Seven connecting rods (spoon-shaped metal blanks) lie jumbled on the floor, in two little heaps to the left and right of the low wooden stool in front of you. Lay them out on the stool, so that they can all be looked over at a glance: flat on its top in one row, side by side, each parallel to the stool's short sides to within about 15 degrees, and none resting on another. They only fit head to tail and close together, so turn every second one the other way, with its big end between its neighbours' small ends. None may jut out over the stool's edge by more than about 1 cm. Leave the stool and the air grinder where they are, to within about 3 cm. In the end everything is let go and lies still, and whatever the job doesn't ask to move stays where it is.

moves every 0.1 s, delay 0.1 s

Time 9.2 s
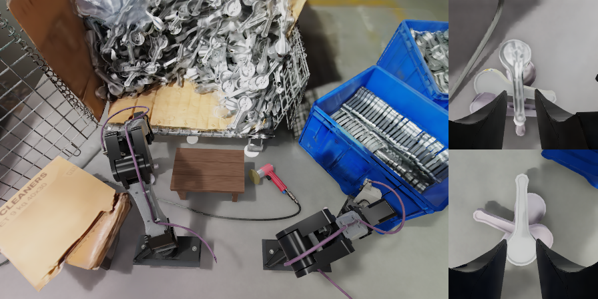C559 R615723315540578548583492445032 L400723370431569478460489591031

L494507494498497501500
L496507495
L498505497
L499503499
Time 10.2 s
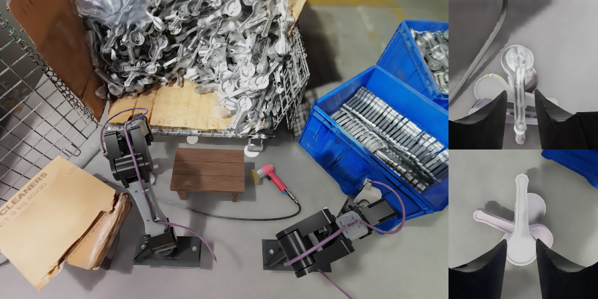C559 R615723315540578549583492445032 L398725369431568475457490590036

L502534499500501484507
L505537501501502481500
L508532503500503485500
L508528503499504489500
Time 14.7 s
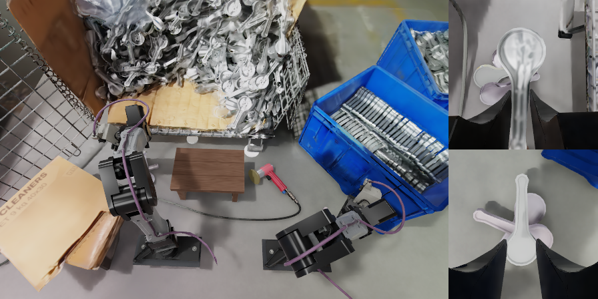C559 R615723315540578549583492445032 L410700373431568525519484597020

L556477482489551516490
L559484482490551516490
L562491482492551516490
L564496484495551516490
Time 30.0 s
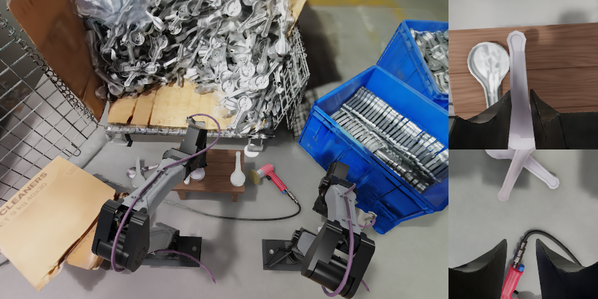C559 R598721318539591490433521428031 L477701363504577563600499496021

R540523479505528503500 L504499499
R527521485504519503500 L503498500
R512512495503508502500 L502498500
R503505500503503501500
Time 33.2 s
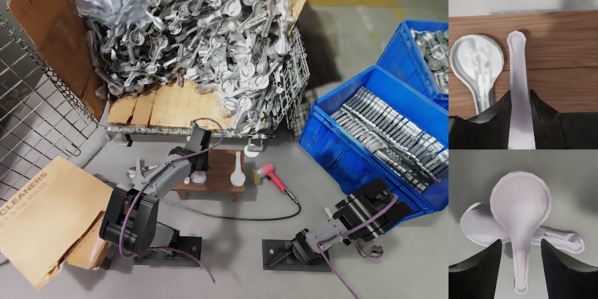C559 R612745312518598490413511453043 L477709361501584555600501496021

L496505499
L498504499
L499503499
L499502500
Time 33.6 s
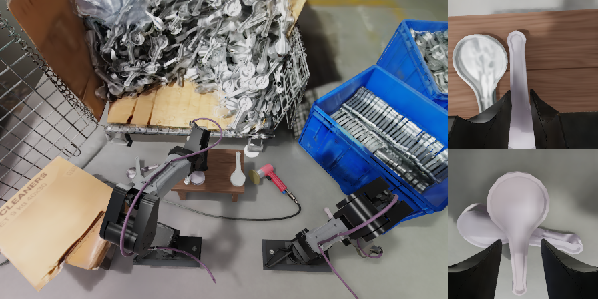C559 R612745312517598489413510453043 L476710361501584554600502496021

L499502500
L499502500
hold
hold
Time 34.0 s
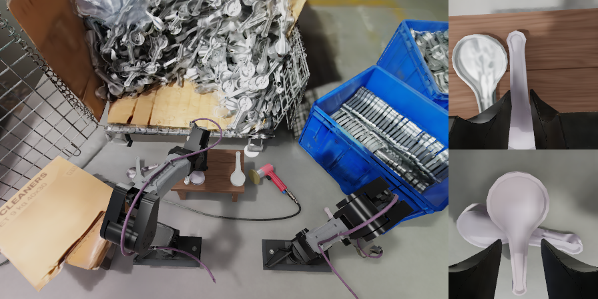C559 R612745312517598489413510453043 L476710361501584554600502495021

hold
hold
R501499501500500500460 L500500500500499500514
R501499501500500500460 L500500500500499500511
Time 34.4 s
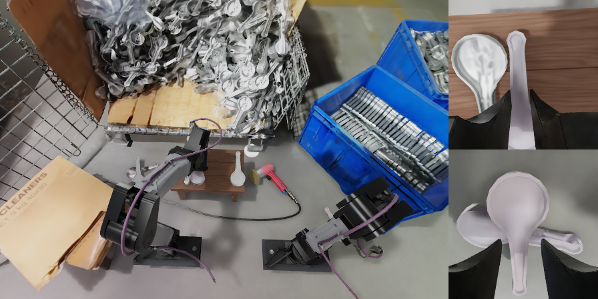C559 R612745312517598490413510453023 L476710361501585553600502495021

R501499501500500500478 L500500500500499500509
R501499501500500500481 L500498500
R501499501500500500481 L500498500
R502499500500500499481 L500498500
R501499500 L500494501502500499500
L500491502503500499500
R503494501501500498490 L501481503507500497500
R505488502502501496490 L501471504510500496500
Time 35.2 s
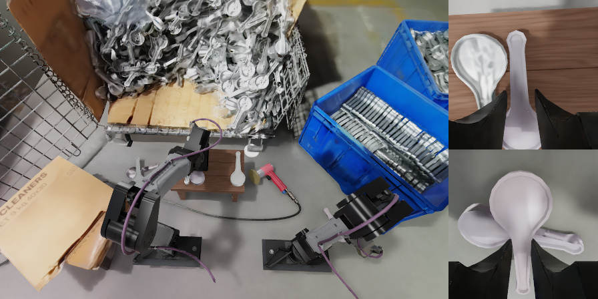C559 R612745312517598490413510453020 L476710361501584554600501496032

R507475504504500493490 L501462504513500495500
R508463505506500491490 L501460503514500495500
R503446507504492492490 L476469503509499498500
R496434509501484495490 L451478504503497500500
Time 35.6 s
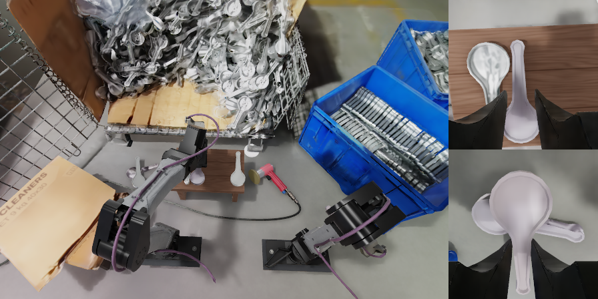C559 R612735312521597492413514452020 L475698363504576565600496498032

R485428519500474495490 L431491504498497503500
R475428530501466493490 L430495507498500504500
R458438535500461494490 L431497510498502505500
R448447535498459494490 L431502510497503505500
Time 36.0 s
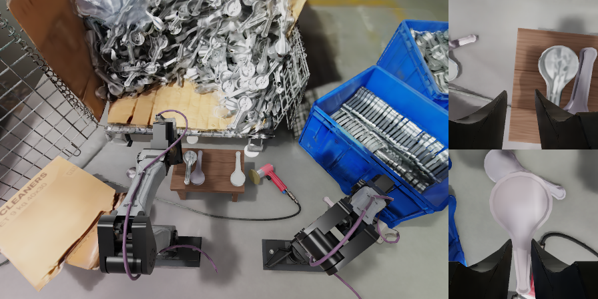C559 R601712319523597497434514426020 L447699365492579561599501512032

R442457535498458493490 L430510510496503506500
R440464535498459492490 L430513512497503506500
R439470533499459491490 L433521514497503506500
R438475532500460491490 L435528513497502506500
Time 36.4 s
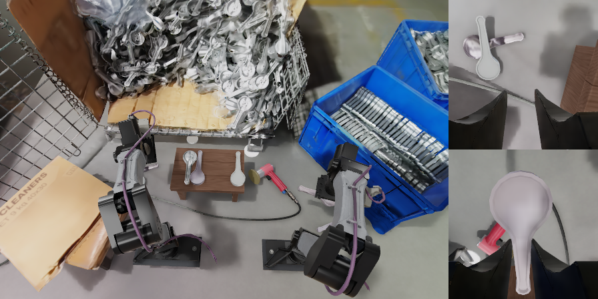C559 R578700331526596507483512402020 L422706366484582554598506518032

R437481530499461491490 L448542511497502506500
R436485529499461491490 L459552509498501505500
R435487528500461491490 L478548506498502503500
R434489527501460491490 L493546497495502501500
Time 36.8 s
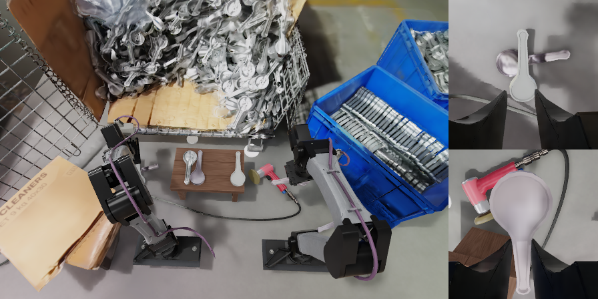C559 R554695342525595518532510406020 L405722371478582553597513521032

R432491526502458491490 L501527496496502500500
R430493525503456491490 L501512497
R426495526504456491490 L501504499
R424497524505455491490 L501502500
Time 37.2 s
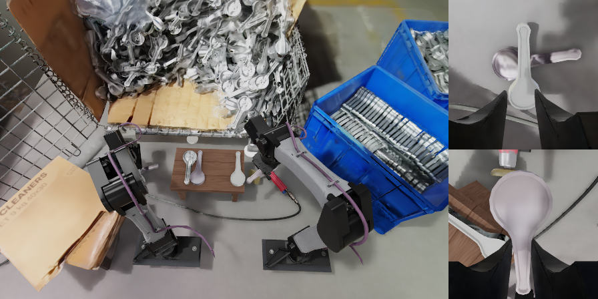C559 R528693350519593530572507431020 L405728370479583551597512520032

R422500522505457491490 L501503500
R422502520505458492490 L501503499
R423507517506462493490 L501503499
R425512514506465494490 L501503499
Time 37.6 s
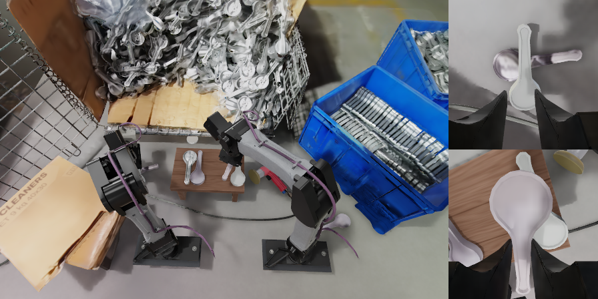C559 R500695358508591540595505470020 L405728370479583551597513519032

R445517509505473494490
R463520506504480496490
R485512504503488496490
R494503503503494498490
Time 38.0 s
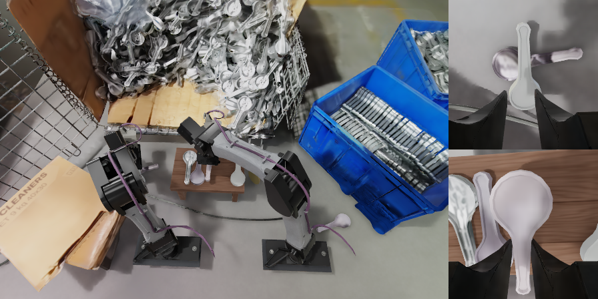C559 R486702360502590543600501494020 L405729370479584551597513519032

R497499502503496499490
R496498502503498500490
R497499501
R498499500
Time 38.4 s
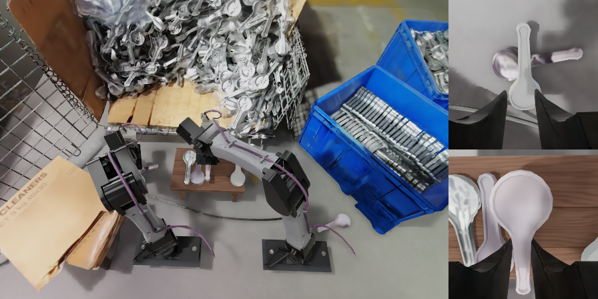C559 R485702360501590544600501496020 L405729370479584551597513519032

R498499500
hold
hold
hold
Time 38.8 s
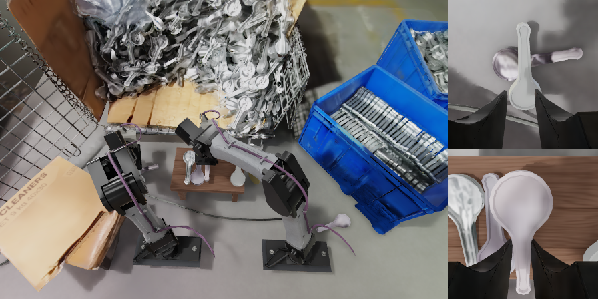C559 R485702360501589545600501497020 L405729370479584551597513519032

hold
hold
hold
R505508499498501498490 L500512503498500502512
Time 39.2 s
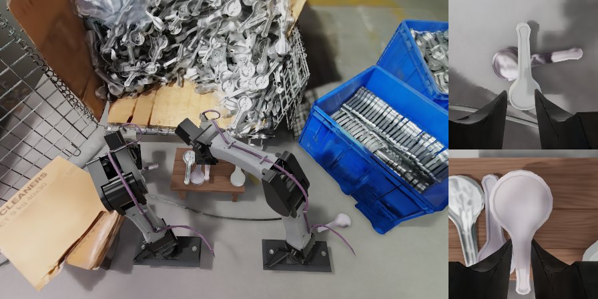C559 R485702361501589546600501497020 L405729370479584551597513519032

R508516499497503497490 L500523506497500503512
R508521499496503495490 L500533503494499504507
R507525499495502495490 L501534502494499504500
R506524500495502495490 L501528501495499503500
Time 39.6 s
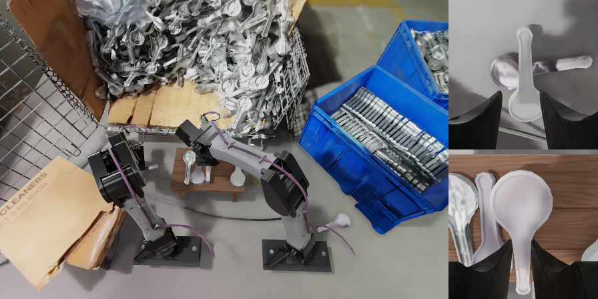C559 R486705360504590544600498497020 L404738372475584548597518519043

R506521500496502496490 L500523499497499502500
R505516500497502497490 L500516500
R505512500497502498490 L501512501
R500510500498502498490 L502507501
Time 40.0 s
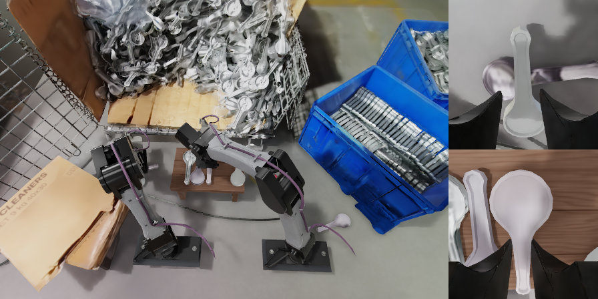C559 R486708360506591542600495497020 L403744371473585546596520519043

R496509499498502498490 L502503501
R496508500 L502500502
R495504500 L502499502
R495501501 L502499502
